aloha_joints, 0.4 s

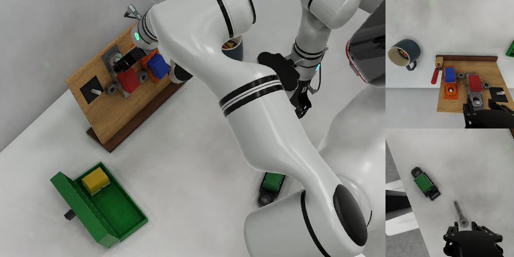R joints 46 86 31 102 58 -71 -177, 227 -153 62, 0 4 -100, 95 -32 -2, 35. L joints -121 -92 30 -62 57 -28 107, 505 56 204, 55 -1 -84, -1 100 -2, 45. Camera -31 463 1079, 33 -37 -87, -75 -66 0
[-2.103, -1.606, 0.521, -1.083, 1.003, -0.487, 1.876, 0.73, 0.799, 1.503, 0.540, 1.772, 1.021, -1.231, -3.089, 0.56]

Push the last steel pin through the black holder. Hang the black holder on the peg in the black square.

[-1.946, -1.476, 0.373, -1.155, 0.892, -0.475, 1.963, 0.72, 0.841, 1.532, 0.445, 1.707, 1.012, -1.177, -3.345, 0.57]
